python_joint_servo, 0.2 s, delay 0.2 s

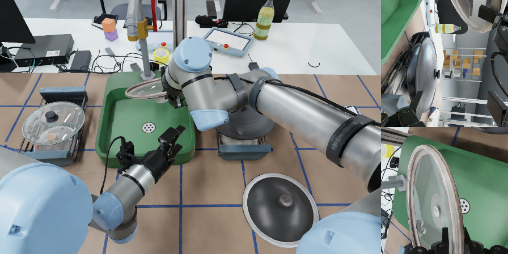R joints 115 -78 97 -142 -90 92, 573 40 297, 48 23 -84, -77 -34 -54, 17. L joints -112 -111 -143 64 78 -88, 431 -3 254, 82 -55 -18, 15 -10 98, 75. Camera -11 -5 869, 62 -4 -79, -2 -100 3
right.servo_j([2.006, -1.360, 1.684, -2.474, -1.568, 1.597])
right.gripper.move(0.017)
left.servo_j([-1.947, -1.938, -2.489, 1.111, 1.362, -1.541])
left.gripper.move(0.075)

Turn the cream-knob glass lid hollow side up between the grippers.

right.servo_j([1.966, -1.240, 1.175, -1.575, -1.592, 2.019])
right.gripper.move(0.000)
